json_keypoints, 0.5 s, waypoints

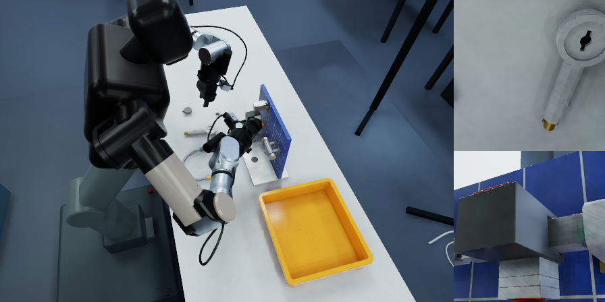R 396 -4 208, 67 65 -36, 46 1 89, 24. L 240 235 157, -24 -1 -97, 7 -100 0, 46. Camera 92 -727 1114, 15 57 -81, 97 -26 0
{"right": {"points": [315.4, -81.8, 250.5, 385.8, -4.1, 188.2, 406.1, -3.7, 227.0]}, "left": {"points": [268.0, 237.0, 273.5, 242.0, 202.3, 156.8, 237.6, 268.5, 157.0]}}

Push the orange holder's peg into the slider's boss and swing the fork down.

{"right": {"points": [305.2, -77.3, 219.1, 393.3, 1.8, 197.4, 396.2, 1.6, 217.2]}, "left": {"points": [268.1, 237.1, 273.4, 242.0, 202.1, 156.8, 237.6, 268.9, 156.9]}}
